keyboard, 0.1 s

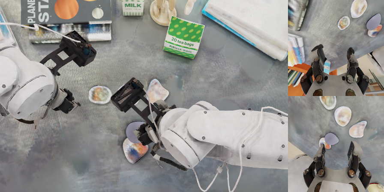R 11 847 67, -33 93 17, 71 12 70, 76. L -181 783 124, 8 99 8, 72 -1 -69, 70. Camera 913, 0 99 15, 100 0 0

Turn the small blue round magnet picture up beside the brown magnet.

R> a1 f3 s1 k1 e1 l1 L> a7 r9 s3
